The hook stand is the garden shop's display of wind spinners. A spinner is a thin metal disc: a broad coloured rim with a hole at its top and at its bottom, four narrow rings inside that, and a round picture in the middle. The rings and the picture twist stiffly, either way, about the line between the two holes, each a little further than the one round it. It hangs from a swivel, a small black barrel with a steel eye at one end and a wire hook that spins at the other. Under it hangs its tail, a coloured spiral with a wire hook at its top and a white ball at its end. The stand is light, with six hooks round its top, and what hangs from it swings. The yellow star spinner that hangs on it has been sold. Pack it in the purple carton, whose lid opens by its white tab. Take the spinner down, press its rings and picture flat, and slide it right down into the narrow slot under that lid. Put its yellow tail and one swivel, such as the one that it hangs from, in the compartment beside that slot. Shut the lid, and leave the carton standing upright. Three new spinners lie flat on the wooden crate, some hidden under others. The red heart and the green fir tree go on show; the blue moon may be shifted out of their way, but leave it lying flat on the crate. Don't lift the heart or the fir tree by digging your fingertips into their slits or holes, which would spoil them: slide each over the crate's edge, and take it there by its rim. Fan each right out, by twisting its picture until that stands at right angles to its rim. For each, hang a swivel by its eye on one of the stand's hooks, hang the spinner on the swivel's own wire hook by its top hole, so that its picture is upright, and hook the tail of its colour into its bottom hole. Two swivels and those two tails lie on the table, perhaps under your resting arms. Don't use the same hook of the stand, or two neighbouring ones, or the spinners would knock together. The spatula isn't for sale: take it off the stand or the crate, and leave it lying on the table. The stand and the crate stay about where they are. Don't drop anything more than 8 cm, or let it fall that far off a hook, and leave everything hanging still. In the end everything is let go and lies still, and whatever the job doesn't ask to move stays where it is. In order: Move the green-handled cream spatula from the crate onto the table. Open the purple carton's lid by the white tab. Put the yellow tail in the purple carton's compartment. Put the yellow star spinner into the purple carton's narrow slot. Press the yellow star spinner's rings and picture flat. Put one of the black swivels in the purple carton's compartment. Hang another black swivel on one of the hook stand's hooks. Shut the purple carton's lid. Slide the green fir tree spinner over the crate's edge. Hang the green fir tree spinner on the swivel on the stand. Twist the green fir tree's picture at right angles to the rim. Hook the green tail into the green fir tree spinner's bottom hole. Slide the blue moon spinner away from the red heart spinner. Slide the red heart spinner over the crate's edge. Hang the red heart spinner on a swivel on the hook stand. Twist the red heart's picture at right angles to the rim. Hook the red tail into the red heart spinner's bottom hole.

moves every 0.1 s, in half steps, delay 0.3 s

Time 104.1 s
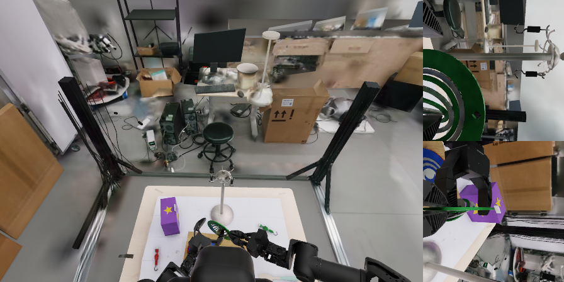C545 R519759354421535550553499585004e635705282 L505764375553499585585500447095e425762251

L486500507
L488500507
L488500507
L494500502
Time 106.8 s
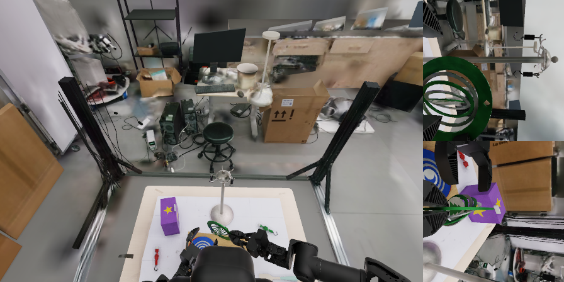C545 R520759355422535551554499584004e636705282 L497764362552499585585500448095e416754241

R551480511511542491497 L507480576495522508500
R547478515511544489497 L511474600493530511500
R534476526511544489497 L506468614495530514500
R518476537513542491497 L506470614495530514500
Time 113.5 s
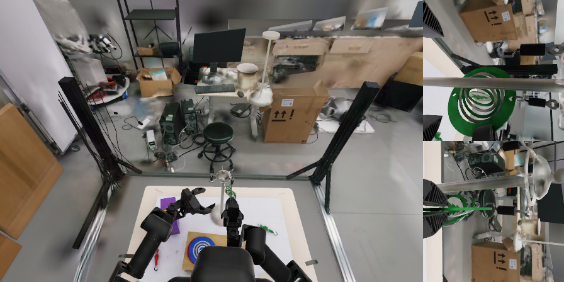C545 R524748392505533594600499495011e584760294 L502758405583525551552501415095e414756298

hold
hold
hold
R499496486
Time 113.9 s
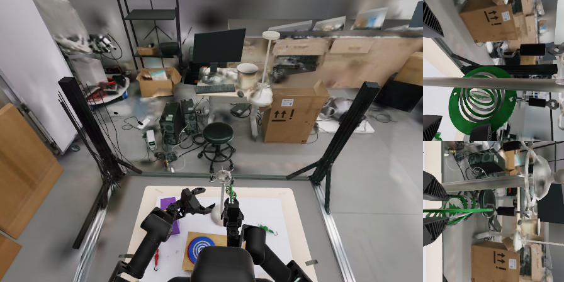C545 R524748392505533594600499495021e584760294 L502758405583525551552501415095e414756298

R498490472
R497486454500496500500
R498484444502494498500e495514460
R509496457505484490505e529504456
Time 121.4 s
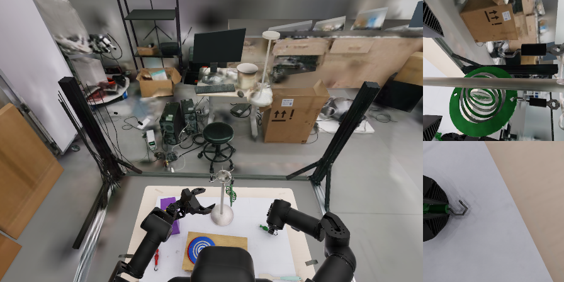C545 R583815380500600500453500412013e612710323 L501759404582526550552501415095e413755298

R476458502484532533490 L457554481491500515500
R478470501481538539490 L455556481491500517500
R476474500481540541490 L457554481491500517500
R476476498481540541490 L467542482493500513500
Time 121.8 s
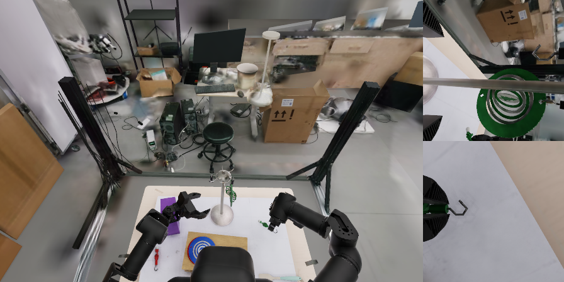C545 R580803379488599494445488417013e614706322 L494769401580537548552501414095e408753295

R476476500479540542490 L477532485495500508500
R478476499479542542490 L487516493496500506500
R476478500479542542490 L496508496
R476478498479540542490
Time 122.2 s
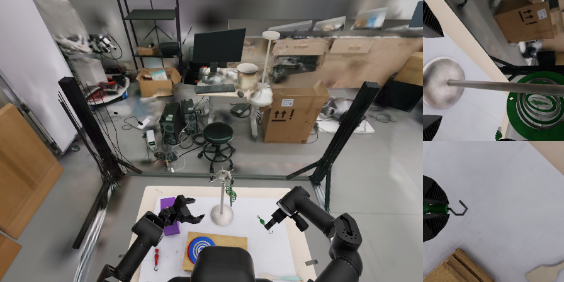C545 R573798378456589487433457439013e615708320 L486778398575547546552501414095e404751293

R478478497479540542490
R480478497479540542490
R480480495479540540490
R480480495479542540490
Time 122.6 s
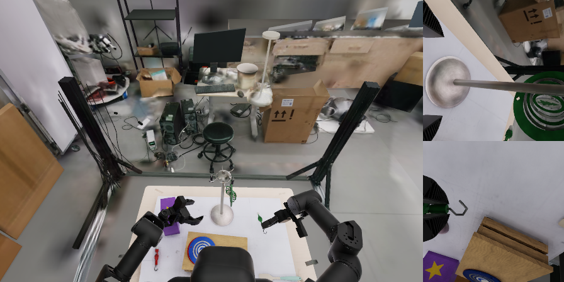C545 R566792377427568491438429468013e616712318 L485780397575549546552501414095e403751293

R480480497479542542490
R480482497479540542490
R480484497479540540490
R480484495476540538490
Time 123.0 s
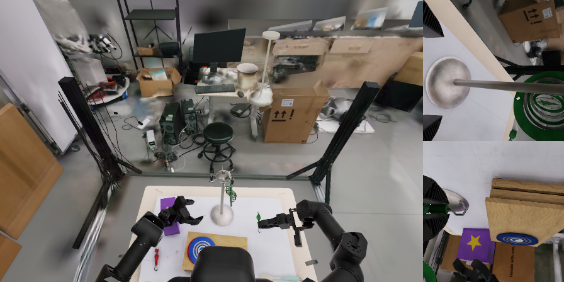C545 R560787377409541507458409497013e619719312 L485780397574549546552501414095e403750293

R478484493474538538490
R476484494474538538490
R476484496474538538490
R474484494470538534490
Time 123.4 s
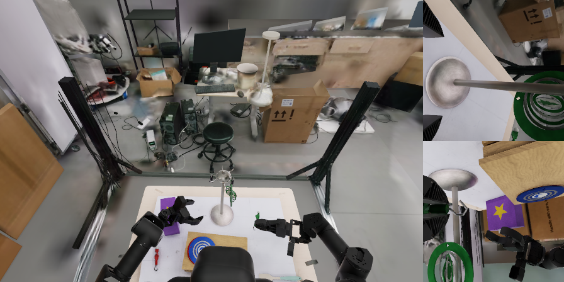C545 R555782378406516531490403521013e622725301 L485780397574549546552501414095e403750293

R470482496466536532490
R468476494464534532490
R466476496462534531490
R466478494462534531490
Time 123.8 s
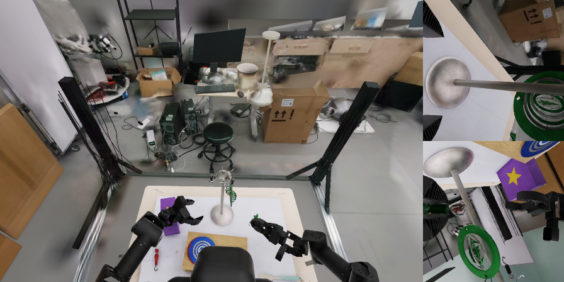C545 R551778379418501557525411538013e626727289 L485780397574549546552501414095e403750293

R464478494464534532490e506502470
R464480494468536536490e496516474
R466476498470536538490
R462486499475534540490
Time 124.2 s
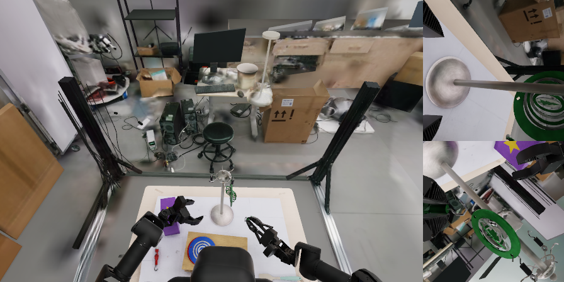C545 R545774380436503577555432549013e629725282 L485780397574549546552501414095e403750293

R464490500481536541490
R464504498489538543490
R464510502495540544490
R466520504495540544490
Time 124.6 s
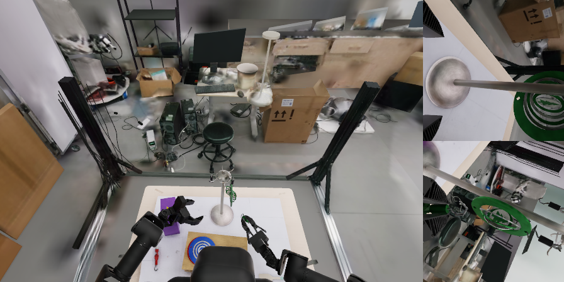C545 R540771381459506591583462540013e625732279 L485780397574549546552501414095e403750293

R466522506497542544490e390598477
R465518512495544542490e376590480
R465518516491544543490
R472510524490536537490
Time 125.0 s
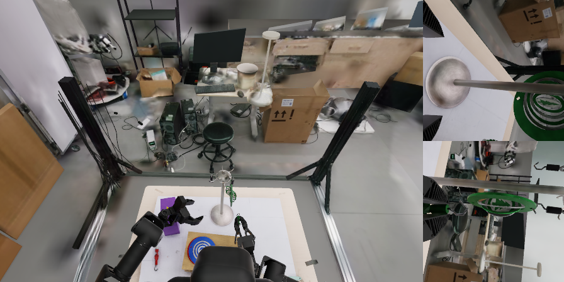C545 R533773381487501599599493513013e610749278 L485780397574549546552501414095e403750293

R478512528492530529490
R492510537497518516490
R501508544499508508490
R511506539
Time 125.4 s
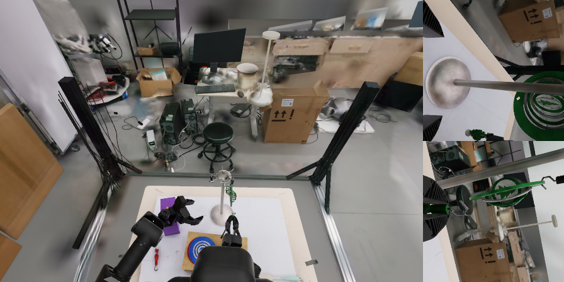C545 R526776384514507599596521484013e587763276 L485780397574549546552501414095e403750293

R506502530
R505502516
R503498508
R500496504
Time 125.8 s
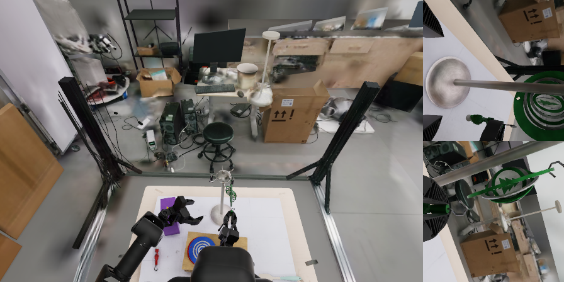C545 R525778392520510598594526478013e579765279 L485780397574549546552501414095e403750293

R500496502
R502498502
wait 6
R501498510498504500490
R503498516498506498490
R504494528496510498490
R506496534494514498490
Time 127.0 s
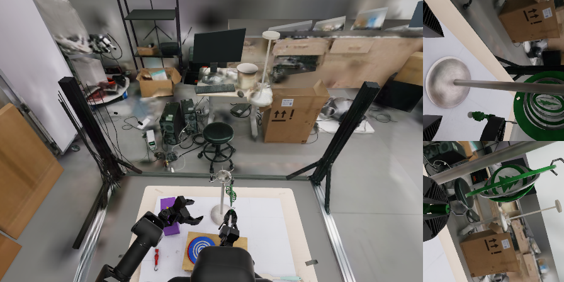C545 R526778393521510597594526477013e578765281 L485780397574549546552501414095e403750293

R504494524498510500490
R503498520498506500490e496494530
R503500520496506500490e498492534
R501494520498504498490
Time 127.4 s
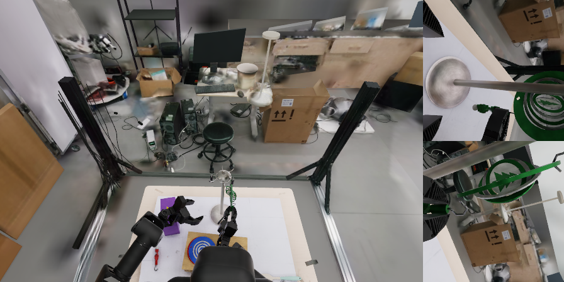C545 R527778398528512595592525470013e574765285 L485780397574549546552501414095e403750293

R501498516
R499498514
R501498512
R501500510
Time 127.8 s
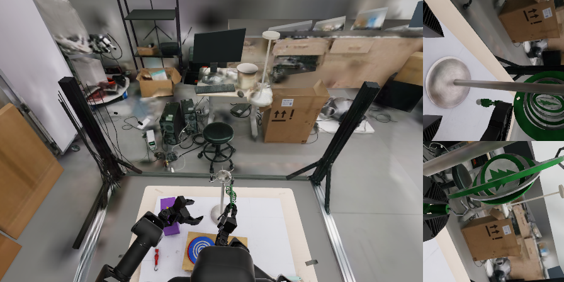C545 R528777402531514594591524466013e573764290 L485780397574549546552501414095e403750293

R501500512e501494520
R501498512e502492524
R501498508
hold
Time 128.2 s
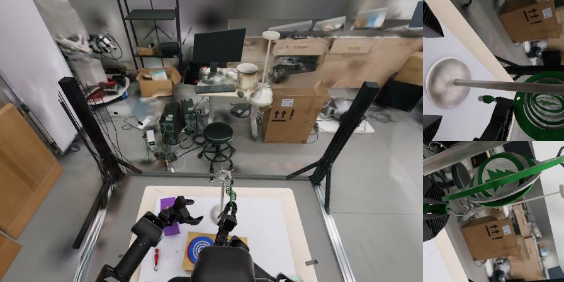C545 R528777405531515594591524466013e572764291 L485780397574549546552501414095e403750293

hold
hold
hold
hold
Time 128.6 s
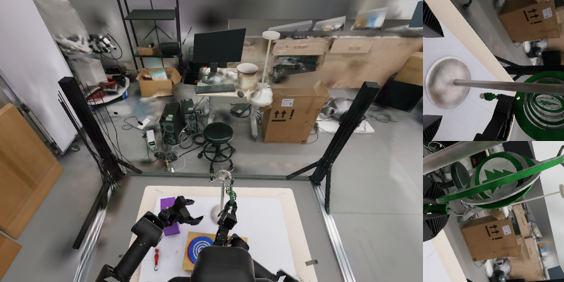C545 R528777406531515594591524466013e573763294 L485780397574549546552501414095e403750293

hold
R498500500500502500490
R498502502
R492502501
R490502501
R488500499
R488500497
R488502495e499496512
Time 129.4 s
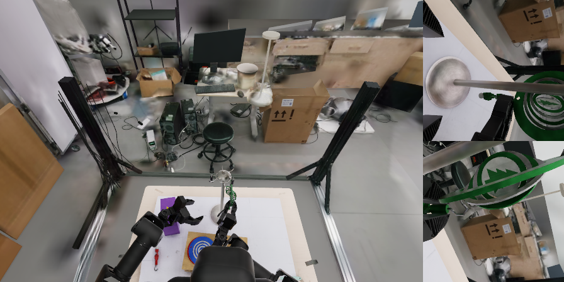C545 R528778406532515593591524465013e572763294 L485780397574549546552501414095e403750293

R488502497e499496514
R490500501502500494490
R492504499501500492490
R490504499501498486490
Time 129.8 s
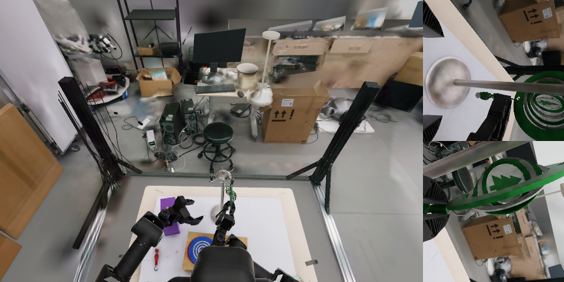C545 R526778405532515593590524465013e571763295 L485780397574549546552501414095e403750293

R494504498503498480490
R498504500505500478490
R502506500502500476490
R502506500501498478490
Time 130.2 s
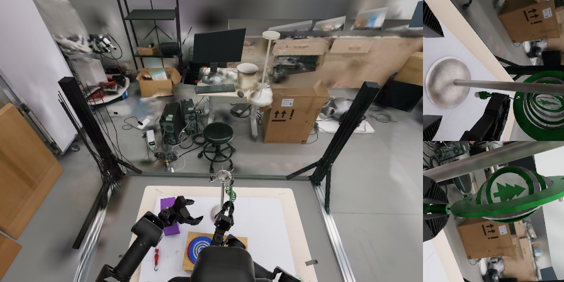C545 R525779405533511594592517466013e570762297 L485780397574549546552501414095e403750293

R504508500503498480490
R504508500501500488490
R502508498
R500508496
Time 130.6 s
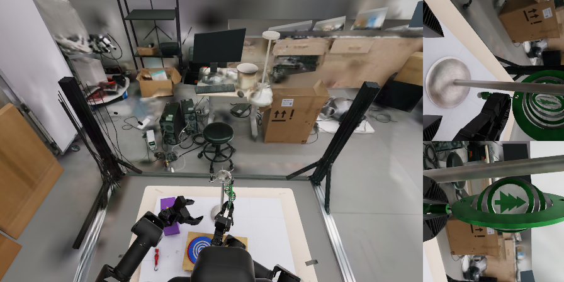C545 R525778406533502594594503467013e571762298 L485780397574549546552501414095e403750293

R500508496
R500508498
R500508498
R500508498
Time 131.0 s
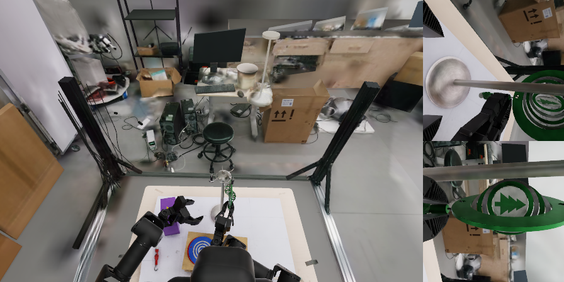C545 R525778406534500594594501466013e571761299 L485780397574549546552501414095e403750293

R500508498
R500506498
R500504498
R500502498
R500494498
R500490500
R500490502
R500492502
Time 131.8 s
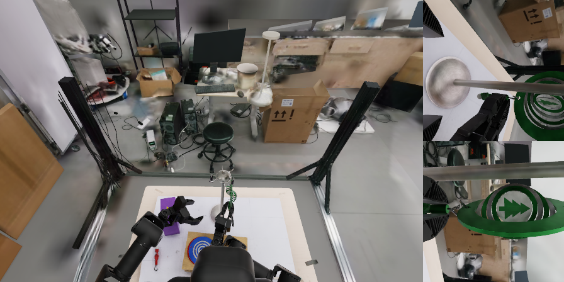C545 R525779405534502594594499466013e571761298 L485780397574549546552501414095e403750293

R500492502
R500492502
R500494502
R500496502
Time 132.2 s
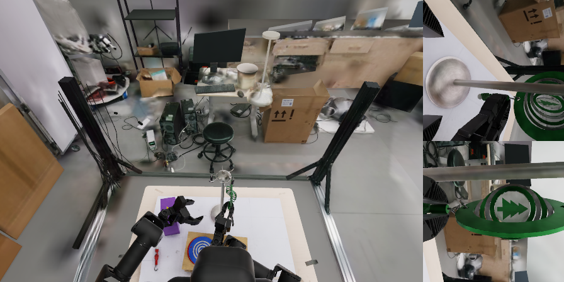C545 R525779405533502594594499467013e572761298 L485780397574549546552501414095e403750293

hold
R500496500
R500496500
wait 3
R500500500
R500504500
R500506500
R498506500
R498506500500500500523
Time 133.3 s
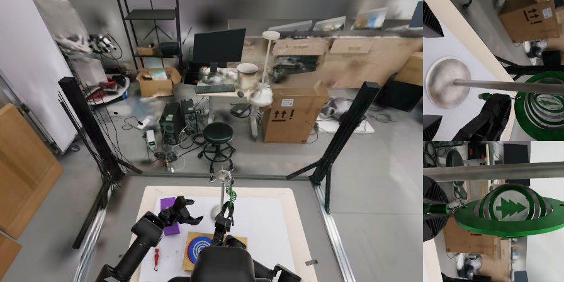C545 R525778405534501594594500466013e572761299 L485780397574549546552501414095e403750293

R498504500500500500523
R496502500498498500518
R496502498498498500507
hold
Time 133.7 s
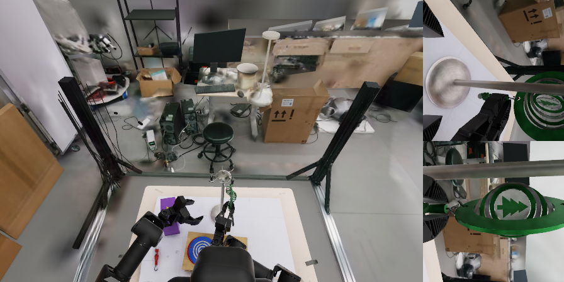C545 R526779406534501594594500466021e571761299 L485780397574549546552501414095e403750293

R502504500
R500504500
R500504500
R500504498
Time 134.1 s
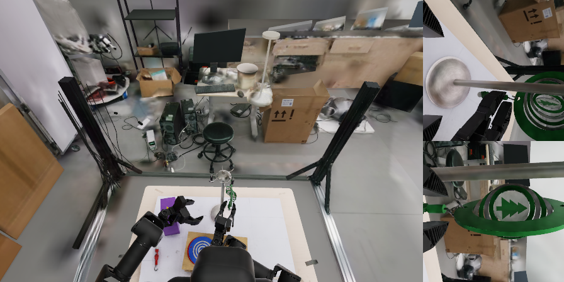C545 R525779406533501594594500467033e571761299 L485780397574549546552501414095e403750293

R500504498
R500504500 L495502488498504506500
R500504500 L490506477497508514500
R495504486 L486508463496516524500
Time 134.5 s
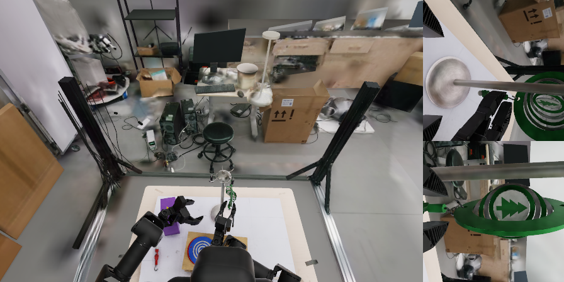C545 R525779406533501594594500467033e572761299 L485780397574549546552501414095e402750293

R490504473 L483510451494522532500
R485504451 L481508449494522536500
R484502435500494500500e511516449 L482508447494522536500
R499496424500480500511e557512428 L484508447494522534500
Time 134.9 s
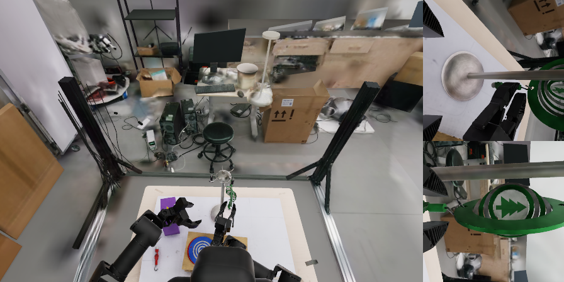C545 R525778404534501594594500466033e572762297 L482782391570560538544505410095e398746295

R523494418498472502511 L482508447494522534500
R544482415498460500520 L482508447494522536500
R546476409498450500515 L482508447494522536500
R556476406500448500521e656412428 L484510447494522534500
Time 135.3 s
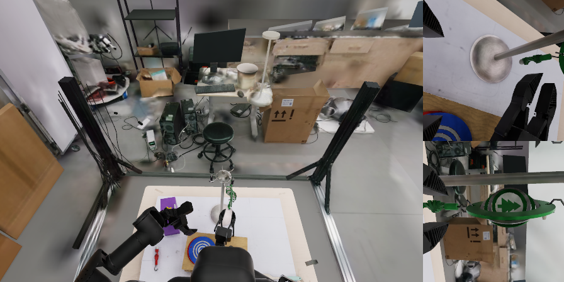C545 R524777391525500597597500475038e581762287 L478784380557579524528509404095e393737301

R554476406500448502515e638394435 L480510447492522535500
R558478406500450500521 L480510445492522535500
R558478408500450498515 L480510447494522536500
R558482408498450498521 L480510445494522536500
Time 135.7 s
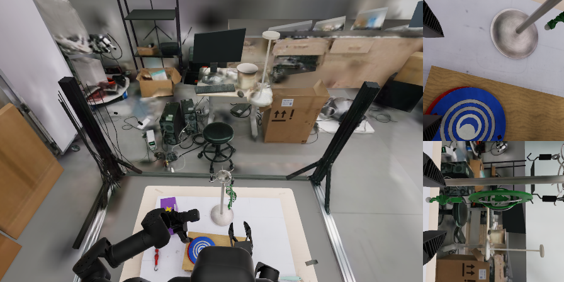C545 R534772373488500599599500512060e611748275 L473787369537592512510509401095e392729309

R560482408498450498515 L482510447492524535500
R549490429498462498515 L485508459494520528500
R539498449498474498509 L490506473497514522500
R518500473498488498505 L495502484499506510500
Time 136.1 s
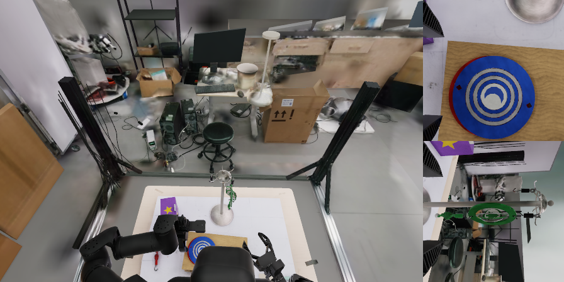C545 R545765354452498588588500548082e631723269 L468789358512599503493504400094e394721318

R510506493 L500500494e502504502
R500504498
R500504498
R500504498
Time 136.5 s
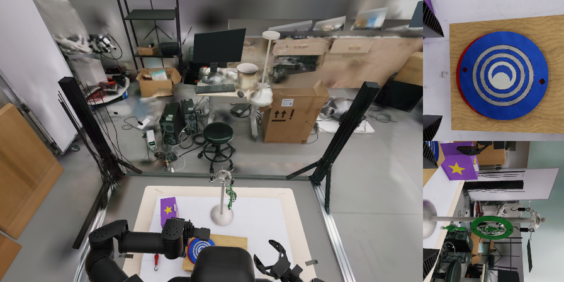C545 R551763346438499579579500562094e636710269 L466790353500600501485501401094e398716324

R500504498
R502504498
R502504498
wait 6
L502508502
L502518502
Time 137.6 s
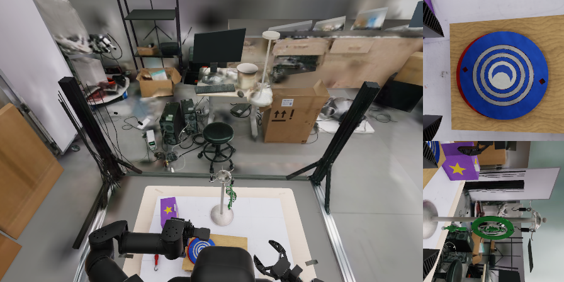C545 R551764345439500579579500561094e636710269 L466790352500600501485501401094e397717324

L504536502500502500500
L506548502
L504548500
L502542498
L502530500
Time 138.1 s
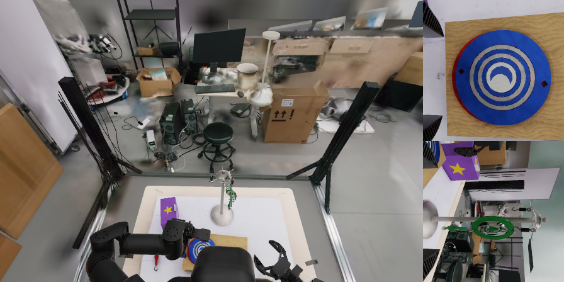C545 R551764345439500579579500561094e636710269 L467795353500600501485501401094e398719323

L502520498
L502508500
hold
hold
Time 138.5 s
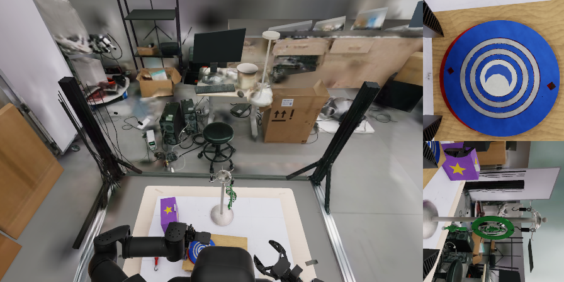C545 R551764345439500579579500561094e636710269 L467803353500600501485501401094e399723322

hold
L502502500
L500504500
L500508500
L500512500
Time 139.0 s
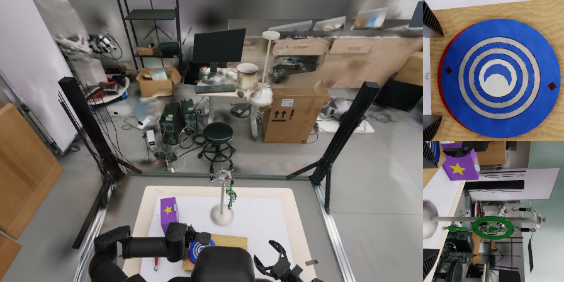C545 R551764345439500579579500561094e636710269 L467804353500600501485501401094e399724322

L500510500
L500508500
L500510500
L500508498
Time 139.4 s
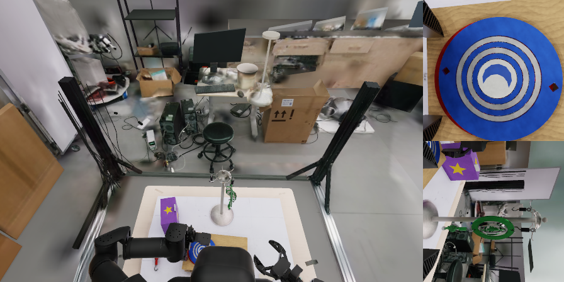C545 R551764345439500579579500561094e636710269 L467805353500600501484501401094e399725321

L500500500
hold
L500498500
hold
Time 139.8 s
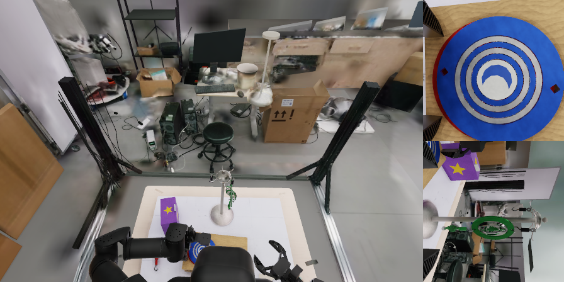C545 R551764345439500579579500561094e636710269 L467806353500600501485501401095e399725321

L500496498
L500494498
L504492496
L506492496
L510494497
L510496497
L506498498
hold
